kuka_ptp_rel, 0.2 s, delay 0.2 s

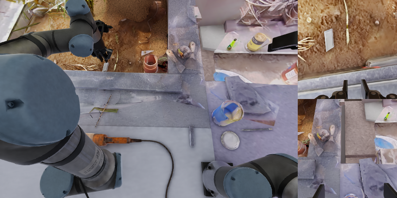R joints -73 -53 -112 -76 83 15, 374 -363 432, 48 2 -88, 0 -100 -2, 88. L joints -80 -105 -109 -54 90 19, 563 272 108, 4 0 -100, -15 -99 0, 24. Camera 76 2 767, 37 3 -93, 4 -100 -1

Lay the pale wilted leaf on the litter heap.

L: PTP_REL {A1 -0.36, A2 -4.06, A3 -0.11, A4 4.32, A5 0.28, A6 -0.23}
L: GRIP(24.3)
